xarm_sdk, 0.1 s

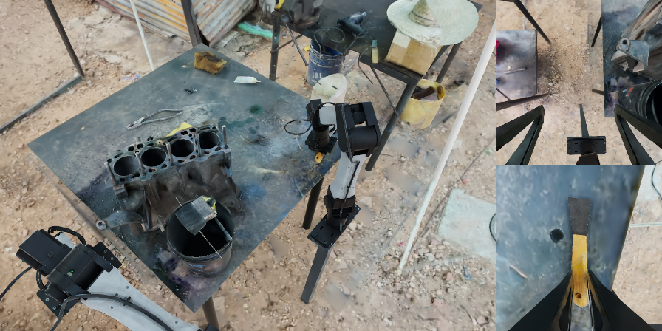R 202 -522 25, -2 -27 -96, -98 -17 7, 22. L 281 352 308, 47 0 -88, 0 -100 0, 98. Camera -174 332 1052, 41 -47 -78, -75 -66 0
right.set_servo_cartesian([202.2, -522.1, 25.5, 175.9, -15.4, -79.1])
right.set_gripper_position(189)
left.set_servo_cartesian([280.5, 352.2, 308.0, 179.7, -28.2, 0.3])
left.set_gripper_position(850)

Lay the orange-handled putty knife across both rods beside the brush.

right.set_servo_cartesian([215.7, -493.7, 99.9, 177.9, -18.0, -69.4])
right.set_gripper_position(0)
left.set_servo_cartesian([280.7, 352.2, 308.3, 179.7, -28.3, 0.3])
